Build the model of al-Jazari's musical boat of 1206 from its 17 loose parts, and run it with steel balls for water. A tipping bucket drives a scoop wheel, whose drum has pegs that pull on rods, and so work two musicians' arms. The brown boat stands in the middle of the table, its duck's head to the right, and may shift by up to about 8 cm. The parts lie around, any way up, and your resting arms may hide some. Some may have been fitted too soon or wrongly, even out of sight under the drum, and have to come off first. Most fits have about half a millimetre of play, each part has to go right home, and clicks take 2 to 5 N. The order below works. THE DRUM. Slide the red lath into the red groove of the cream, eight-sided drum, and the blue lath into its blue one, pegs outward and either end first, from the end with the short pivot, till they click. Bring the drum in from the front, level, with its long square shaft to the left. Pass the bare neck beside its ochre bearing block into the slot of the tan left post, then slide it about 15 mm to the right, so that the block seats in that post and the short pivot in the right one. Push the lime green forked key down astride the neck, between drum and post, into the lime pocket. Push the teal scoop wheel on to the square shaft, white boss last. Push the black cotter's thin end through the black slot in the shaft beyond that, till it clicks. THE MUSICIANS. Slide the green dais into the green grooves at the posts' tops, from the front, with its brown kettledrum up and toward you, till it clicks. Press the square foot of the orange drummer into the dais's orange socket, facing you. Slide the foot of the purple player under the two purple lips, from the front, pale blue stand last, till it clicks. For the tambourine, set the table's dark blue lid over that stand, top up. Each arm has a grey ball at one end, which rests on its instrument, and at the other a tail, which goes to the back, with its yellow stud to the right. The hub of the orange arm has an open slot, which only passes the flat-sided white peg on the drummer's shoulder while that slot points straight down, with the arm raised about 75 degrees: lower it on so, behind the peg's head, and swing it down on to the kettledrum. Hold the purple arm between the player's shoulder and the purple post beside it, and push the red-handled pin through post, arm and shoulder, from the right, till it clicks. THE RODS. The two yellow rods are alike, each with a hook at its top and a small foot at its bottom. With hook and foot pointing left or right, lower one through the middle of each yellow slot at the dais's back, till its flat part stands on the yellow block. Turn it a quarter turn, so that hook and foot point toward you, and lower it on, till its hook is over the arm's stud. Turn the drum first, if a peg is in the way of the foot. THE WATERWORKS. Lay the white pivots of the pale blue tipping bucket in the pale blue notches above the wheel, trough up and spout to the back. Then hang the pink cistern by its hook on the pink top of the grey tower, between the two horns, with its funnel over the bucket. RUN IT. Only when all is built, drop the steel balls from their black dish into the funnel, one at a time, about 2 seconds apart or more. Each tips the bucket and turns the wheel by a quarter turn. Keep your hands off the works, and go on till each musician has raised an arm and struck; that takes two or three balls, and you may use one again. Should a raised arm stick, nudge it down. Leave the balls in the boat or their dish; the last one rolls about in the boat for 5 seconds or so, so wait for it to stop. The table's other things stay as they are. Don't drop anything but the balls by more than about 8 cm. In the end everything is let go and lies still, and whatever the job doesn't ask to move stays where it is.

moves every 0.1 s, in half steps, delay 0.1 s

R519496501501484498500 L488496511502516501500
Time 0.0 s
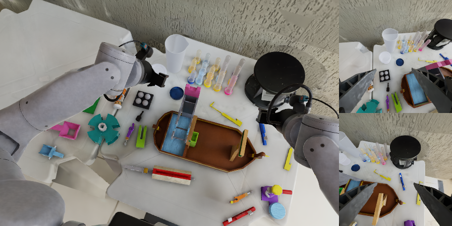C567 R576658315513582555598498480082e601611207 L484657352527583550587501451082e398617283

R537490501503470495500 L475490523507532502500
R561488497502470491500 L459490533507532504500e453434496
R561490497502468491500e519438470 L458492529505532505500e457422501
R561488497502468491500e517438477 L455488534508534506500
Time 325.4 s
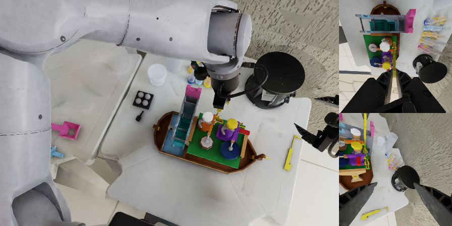C567 R591646312471565570557453567082e606582193 L538645320525597492532500595006e454549305

R524506512487512507500
R519506510487512507500
R519508510486514510500
R519506510487512507500
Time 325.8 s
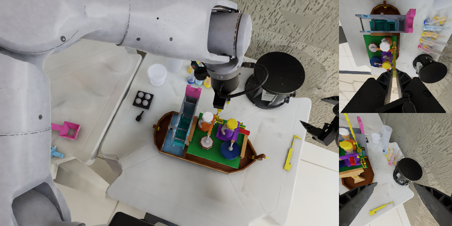C567 R598649314475572564571468563082e607581199 L538645320525597492532500595006e454549305

R512504505491508504500
R509502504493506504500
R509502504491508506500
R510500506491508506500
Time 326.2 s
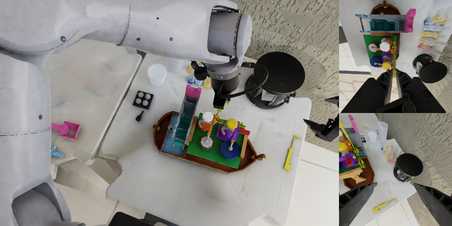C567 R601650315476576561576476560082e607580202 L538645320525597492532500595006e454549305

R507500504493506504500
R507500504493506504500e501508510
R507502504493506504500e501508510
R505506503495504503500
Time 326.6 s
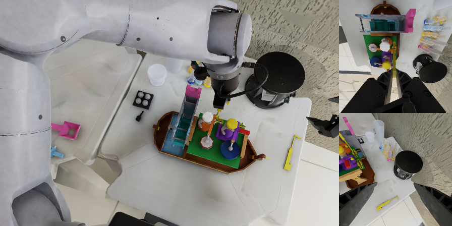C567 R604650316477578558580482557082e607580204 L538645320525597492532500595006e454549305

R500504500
hold
hold
hold
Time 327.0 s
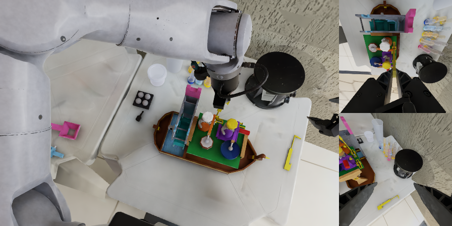C567 R604650316477579557581483556082e607581205 L538645320525597492532500595006e454549305

hold
L500504500
L500510500
L500512500
L498514499
L498510501
L499506498
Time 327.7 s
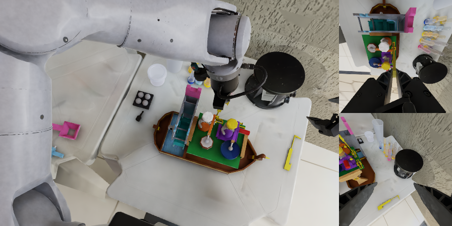C567 R604650316477579557581484556082e607581205 L539647320525597492532500595006e454550305

hold
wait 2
L500506500
L500508500
L500508500
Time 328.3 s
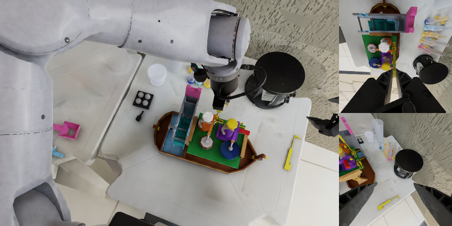C567 R604650316477579557581484556082e607581205 L539647320525597492532500595006e454550305

L500508500
L498508501
L498508499
L498510499
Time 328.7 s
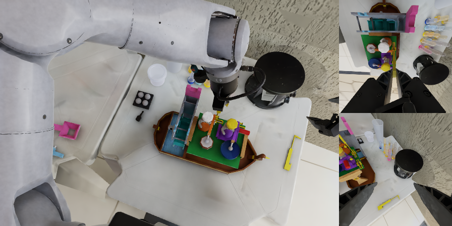C567 R604650316477579557581484556082e607581205 L539649320525597492532500595006e454551306

L498512499
L498512499
L500512500
L500512500
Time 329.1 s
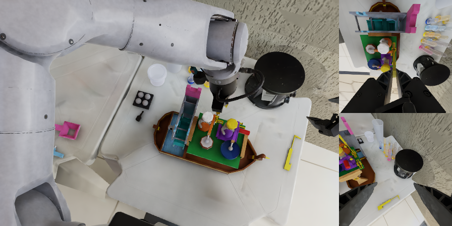C567 R604650316477579557581484556082e607581205 L539650320525597492532500595006e455552306

L498510501
L498510501
L500512500
L499512498
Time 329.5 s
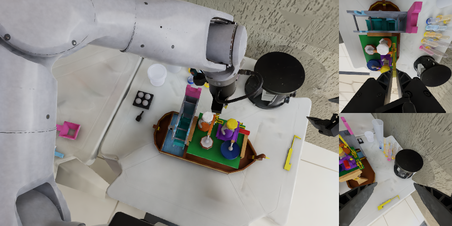C567 R604650316477579557581484556082e607581205 L539652320525597492532500595006e455553306

L498506499
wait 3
L500504500
L502506499
L502508501
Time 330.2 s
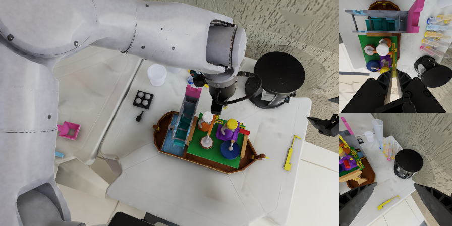C567 R604650316477579557581484556082e607581205 L539654320525597492532500595006e455554307

L502508501
L501508504
L501510504
L501506502501502502495
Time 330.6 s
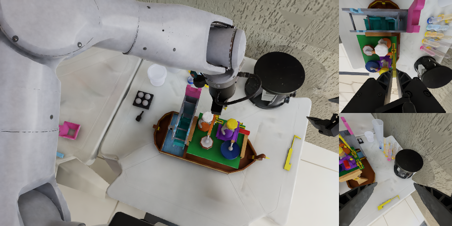C567 R604650316477579557581484556082e607581205 L539655321525597492532500595006e456555307

L500504500501504502495
L501500498500508500495
L499500498500510500495
L500502500500512500495
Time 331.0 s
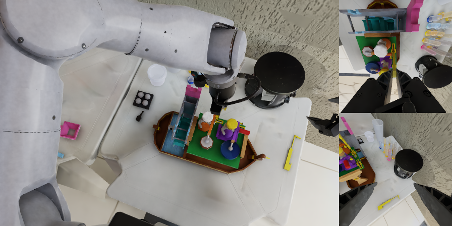C567 R604650316477579557581484556082e607581205 L539656320524597491536500593006e457555307

L500500500500516500495
L498500501500518500495
L498502501502520499495
L500502500502520499495
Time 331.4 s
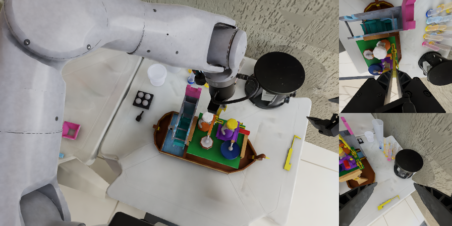C567 R604650316477579557581484556082e607581205 L539656320523597488547500588006e458555307

L500500500500520500495
L500500500500520500495
L498502501501520502495
L498504499501520502495
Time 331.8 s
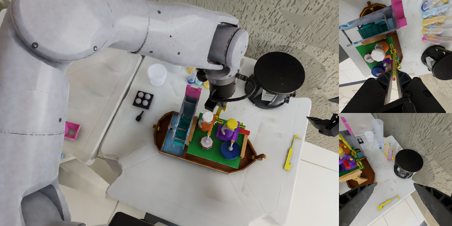C567 R604650316477579557581484556082e607581205 L538656320521597485560500580006e460555306

L499504498500520500495
L498504499498522501495
L498504499500522500495
L498504501500520500495
